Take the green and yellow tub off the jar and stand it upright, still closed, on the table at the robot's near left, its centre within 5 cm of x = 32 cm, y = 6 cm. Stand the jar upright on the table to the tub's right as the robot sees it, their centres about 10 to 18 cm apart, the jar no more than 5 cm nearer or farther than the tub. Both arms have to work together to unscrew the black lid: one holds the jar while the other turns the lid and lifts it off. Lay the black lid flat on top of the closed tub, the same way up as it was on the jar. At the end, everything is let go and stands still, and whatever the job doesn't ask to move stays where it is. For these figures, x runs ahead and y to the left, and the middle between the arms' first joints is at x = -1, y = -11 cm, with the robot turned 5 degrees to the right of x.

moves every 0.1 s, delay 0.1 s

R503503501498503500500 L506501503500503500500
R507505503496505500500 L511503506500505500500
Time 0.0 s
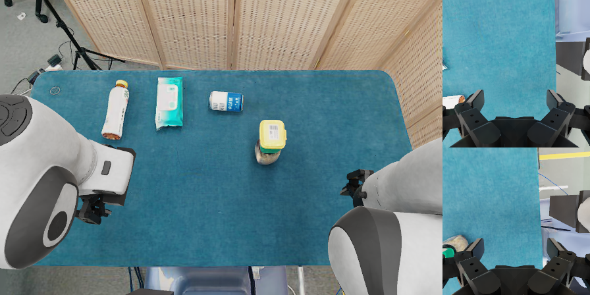C569 R566646266502600497490498401085e556560150 L443645279497600501488500401085e432560162

R513510505493510499500 L524506513500511500500
R518514507490514499500 L536510519499516500500
R517514507490513499500 L534511519498515500500
R517514508489512499500 L538514522497516499500
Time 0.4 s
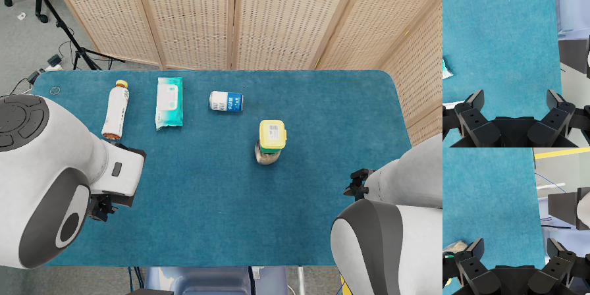C569 R568647267501600494482495402085e555559153 L448645282496600503479502402085e431559163

R516514508488512498500 L540516525497517499500
R516513508488513498500 L544516527497518498500
R516513508488513498500 L547516527497519498500
R517513508488513498500 L549517528496520498500
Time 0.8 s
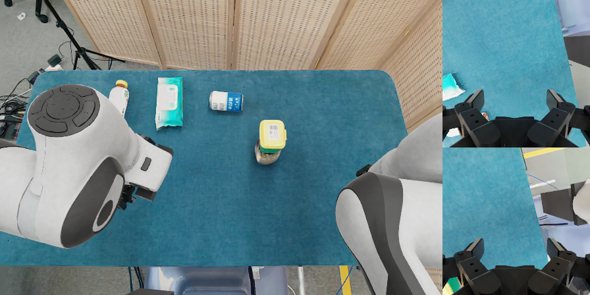C569 R572651268500599486470487406085e555556163 L458648287496600504463502407085e431556172

R516512508488513497500 L549516527496520498500
R516512508488513497500 L549517528496520498500
R515512508488513497500 L550517528496520498500
R514512508488512497500 L549517527497519498500
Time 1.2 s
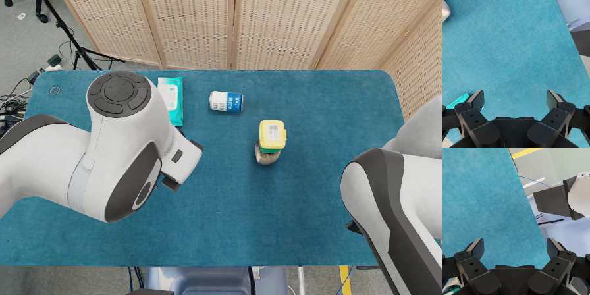C569 R575654270498597477458479412085e556553173 L470651294496600504446501416085e433553184

R514512508488512497500 L550517527497519498500
R513512508488512497500 L550517527497519498500
R513512508488512497500 L549517527497520498500
R512512509488513497500 L548517527497520498500
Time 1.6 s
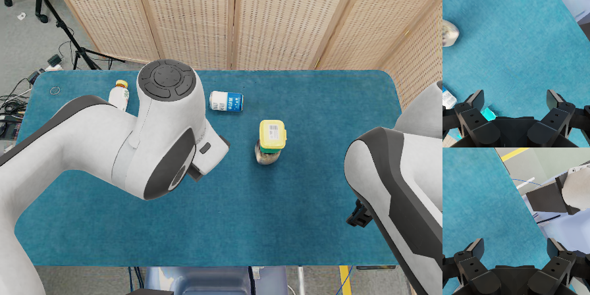C569 R578657272495595469448472420085e558552182 L483654301497600503431500428085e437552196

R511512509488513498500 L548517528497520498500
R510512509489513498500 L548517528497520499500
R509512510489513498500 L548518528497520499500
R508512510489513499500 L548518528498520499500
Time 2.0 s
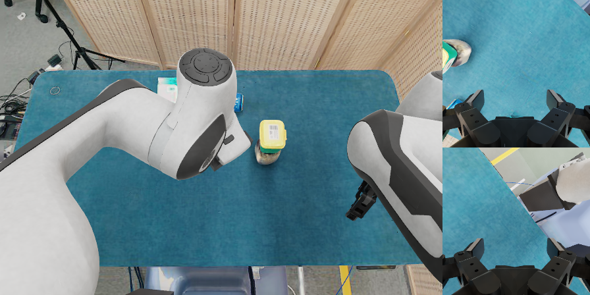C569 R580660274493592462437466430085e560553192 L496658307498600503418500442085e442554207

R506512510489513499500 L547518529498520500500
R505512510489513500500 L547518529498520500500
R503512511489514500500 L546518530499520501500
R502512511489514501500 L545518530499520501500
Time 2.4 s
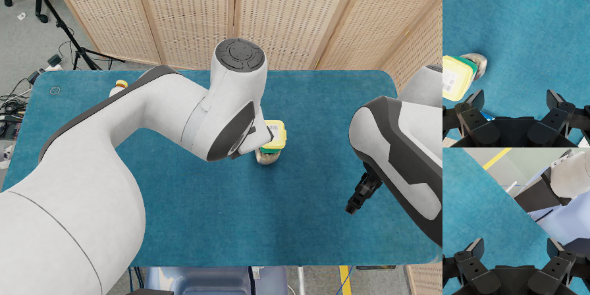C569 R582663276490589455429462441085e563554200 L509661314501600501409501459085e448557219

R500512512489515501500 L544518530499521502500
R500512513489515501500 L544518530499521502500
R499511513490514501500 L542517528499520503500
R499509510492511502500 L530514522499515503500
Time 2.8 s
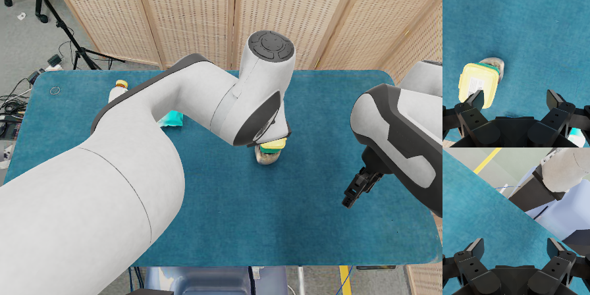C569 R583666279486585449422459453085e565556209 L522664321502600502403502477085e454562229

R498508510493511502500 L526513519498513503500
R497507509493511502500 L522511517499512503500
R497506508493511502500 L520510515499512503500
R497506508493510502500 L518509514499511503500
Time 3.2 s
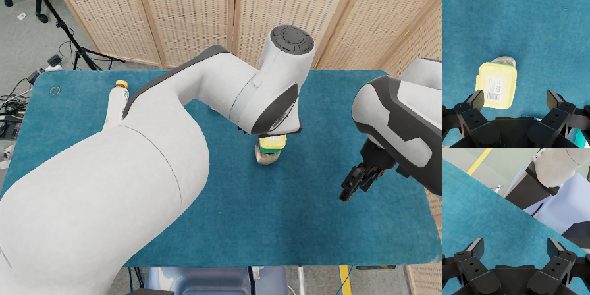C569 R583669281481582446418456463085e567558215 L530667326502600501401502489085e458567236

R498506508494509502500 L516509512499509503500
R498505507495507502500 L512509510499507502500
R498505506495507502500 L510508509499507502500
R497504505495507502500 L509508508499507503500
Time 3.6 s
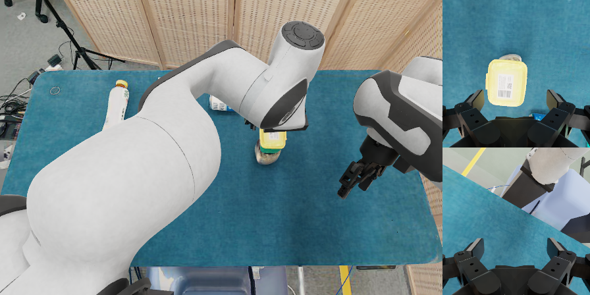C569 R583670283478580444416455469085e569560219 L535668328502600501400502495085e460570239

R497504506495507502500 L509508508499506503500
R497504506495507502500 L510508508500506503500
R497504506496506502500 L509508507500506503500
R497503504497505502500 L506507505500505503500
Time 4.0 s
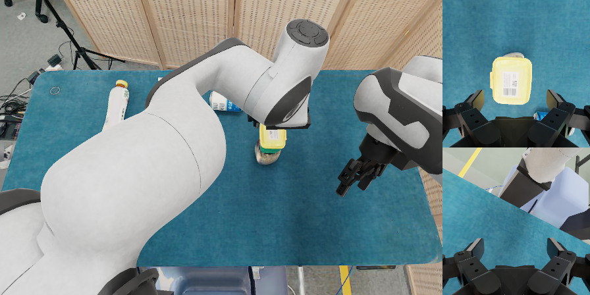C569 R583671284476578442415455474085e569561221 L537668330502600501400502499085e462572241

R497503503497504502500 L503506504499504503500
R497501502498504502500 L501506503499503503500
R497501502498504502500 L501505503499503503500
R499501502498503502500 L501505503500503502500
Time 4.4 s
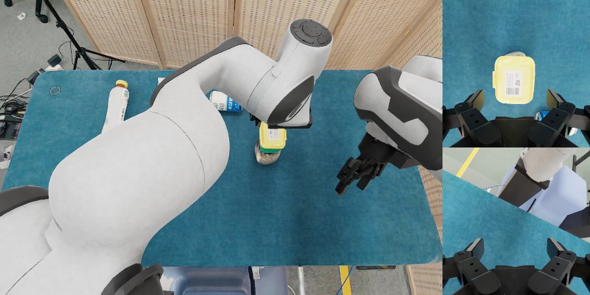C569 R582671284475577442414454476085e570562222 L538669330502600500400502501085e462573242

R500501502 L501505503
L501504502
L501502501
L500500500
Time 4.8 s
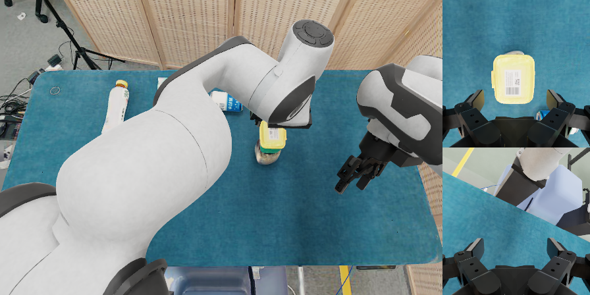C569 R582671285472576441415452479085e570563223 L538670331500600500400500503085e463574243

hold
hold
hold
hold
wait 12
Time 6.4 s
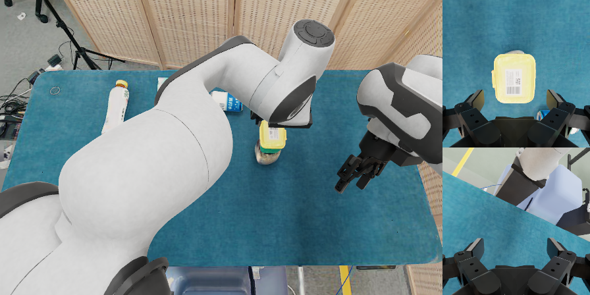C569 R582671285472576441415452479085e571563224 L539670331500600500400500503085e463574244

R499501498 L499500498
R500501498 L499501498
R500501498 L499501498
R500501498
R500501498
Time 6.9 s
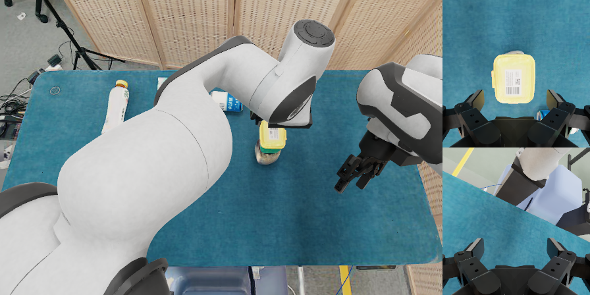C569 R582671285472576441415452479085e570563224 L538670331500600500400500503085e463574243

R500501498
hold
hold
hold
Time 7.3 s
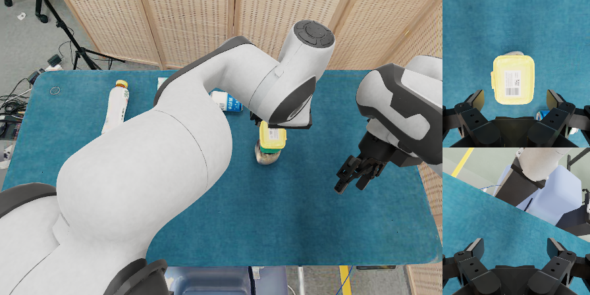C569 R582671285472576441415452479085e570563224 L538670330500600500400500503085e463574243

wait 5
L501504499
L502507498
L503512497
L504515496
L505519497
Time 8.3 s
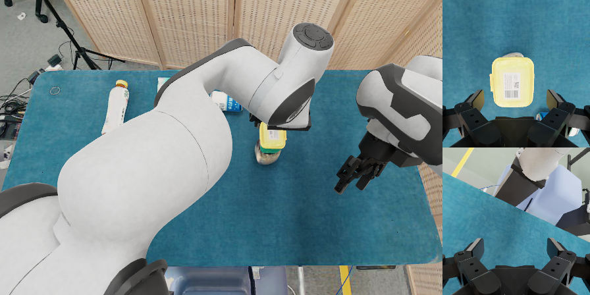C569 R582671284472576441415452479085e570563223 L538672330500600500400500504085e463574243

L506522498500499500500
L506525500
L506528502
L507531504
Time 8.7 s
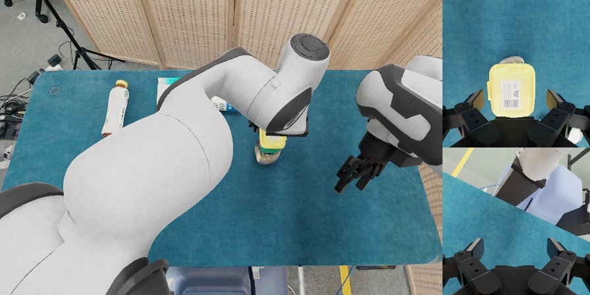C569 R582671285472576441415452479085e570563223 L538676328500600499400500504085e463574243

L506533506
L506533506
L505533507
L505530507
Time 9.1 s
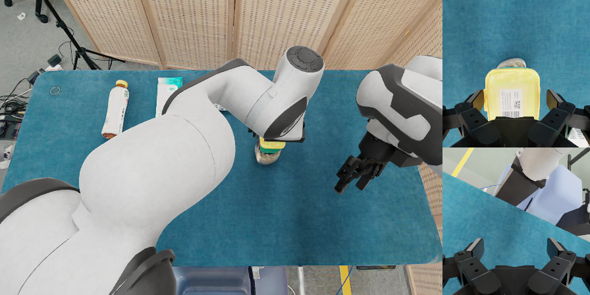C569 R582671285472576441415452479085e570563223 L538684327500600498400500504085e464576245

L505527507
L505519507
L504513507
L504508507
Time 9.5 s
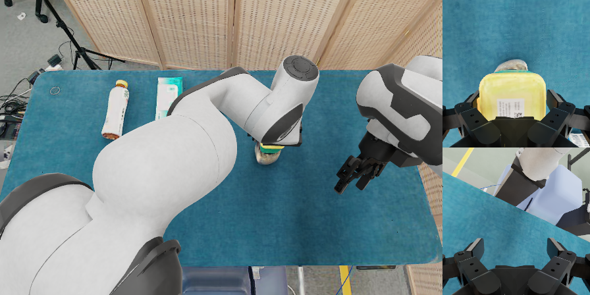C569 R582671285472576441415452479085e570563223 L538690327500600498400500504085e465578247

L504506507
L504506507502498500460
L504506507502498500460
L504506506502499500460
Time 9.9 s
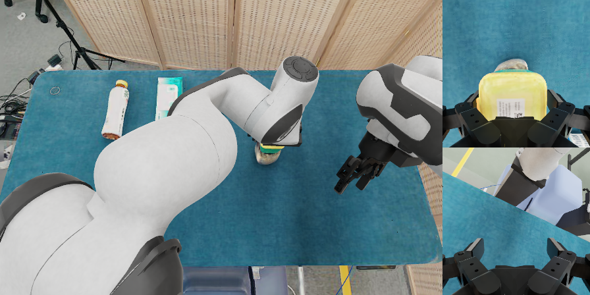C569 R582671285472576441415452479085e570563223 L538690328500600499400500503077e465579248

L503505504501499500460
L503503503500500500460
L503503503500500500460
L503503503500500500460
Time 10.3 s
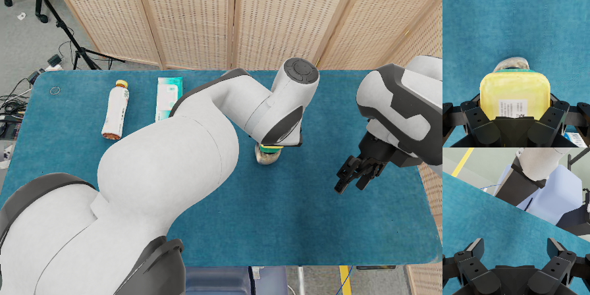C569 R582671285472576441415452479085e570563223 L539691328500600500400500503066e466579248

L502503503
L501503502
L500503501
L499503500
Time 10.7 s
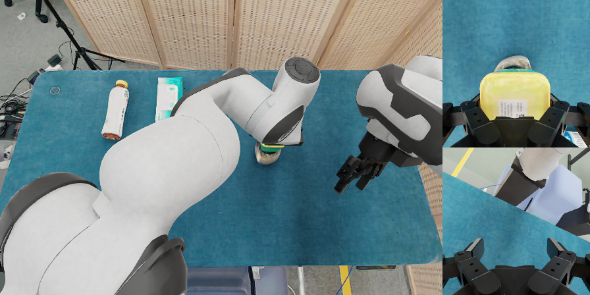C569 R582671285472576441415452479085e570563223 L539691329500600500400500503066e466579248

R500503503498503499500 L499498500
R499505506496506499500 L499492500
R497510511492511499500 L490485494
R495515517489516500500 L480477487
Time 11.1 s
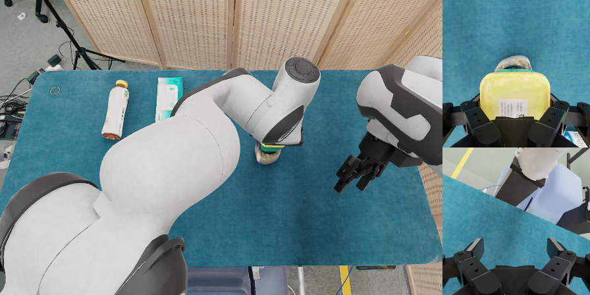C569 R582672284472576441413454482085e571563224 L540691329500600500400500503066e466579248

R494516522488518501500 L468480479
R494516525487517502500 L456483470
R494514525488516502500 L448488464
R493512525488515502500 L445492460
